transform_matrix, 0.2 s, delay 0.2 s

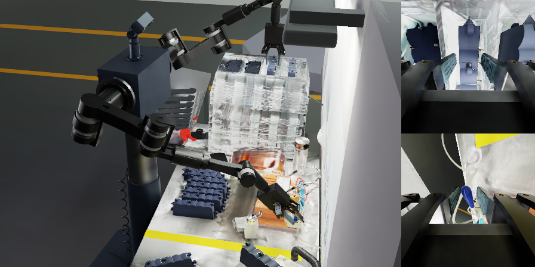R 792 -100 105, 59 27 -76, -80 6 -60, 34. L 491 645 475, -2 14 -99, 99 14 0, 49. Base. Head 8 45. Camera 990 -1755 1425, -30 82 -49, 94 35 0
right matrix: 0.117 -0.799 0.590 0.792 -0.962 0.057 0.268 -0.100 -0.248 -0.599 -0.761 0.105; gripper: 0.034
left matrix: -0.139 0.990 -0.021 0.491 0.981 0.140 0.137 0.645 0.139 -0.002 -0.990 0.475; gripper: 0.049
base: 0.000 0.000 0.000
head: 0.138 0.783

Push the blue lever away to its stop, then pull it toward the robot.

right matrix: 0.096 -0.855 0.510 0.771 -0.959 0.059 0.278 -0.099 -0.268 -0.515 -0.814 0.100
left matrix: -0.140 0.990 -0.008 0.491 0.980 0.140 0.138 0.643 0.138 0.011 -0.990 0.492; gripper: 0.050
head: 0.137 0.782
